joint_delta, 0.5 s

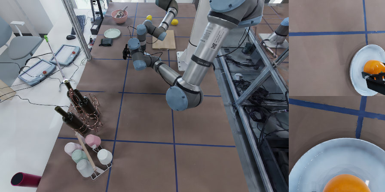R joints 29 -37 70 -83 109 59, 466 -1 25, 0 0 -100, 17 -99 0, 88. L joints -45 -115 -93 -126 -132 -67, 482 186 146, -4 -42 -90, -9 -90 43, 87. Camera 383 1102 1001, 4 -56 -83, -100 -5 -1

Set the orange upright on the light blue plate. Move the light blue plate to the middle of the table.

R511485661351507491500 L500500500500500500501
